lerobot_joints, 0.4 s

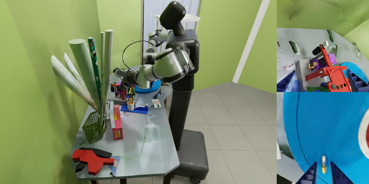R joints -67 -55 84 -130 -62 79 -18, 203 -143 84, 0 0 -100, 38 -92 0, 23. L joints -68 107 -92 -143 -34 20 -69, 379 173 298, 72 -53 -44, -21 -78 59, 82. Camera 58 1124 886, 17 -81 -57, -98 -20 0
{"right_j1.pos": -67.0, "right_j2.pos": -54.5, "right_j3.pos": 83.5, "right_j4.pos": -129.8, "right_j5.pos": -61.8, "right_j6.pos": 78.6, "right_j7.pos": -18.2, "right_grip.pos": 22, "left_j1.pos": -68.3, "left_j2.pos": 107.3, "left_j3.pos": -92.3, "left_j4.pos": -142.7, "left_j5.pos": -33.8, "left_j6.pos": 19.9, "left_j7.pos": -69.4, "left_grip.pos": 79}

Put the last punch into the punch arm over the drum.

{"right_j1.pos": -66.6, "right_j2.pos": -54.1, "right_j3.pos": 83.9, "right_j4.pos": -129.0, "right_j5.pos": -61.3, "right_j6.pos": 78.2, "right_j7.pos": -18.4, "right_grip.pos": 23, "left_j1.pos": -68.3, "left_j2.pos": 107.3, "left_j3.pos": -92.3, "left_j4.pos": -142.7, "left_j5.pos": -33.8, "left_j6.pos": 19.9, "left_j7.pos": -69.4, "left_grip.pos": 80}
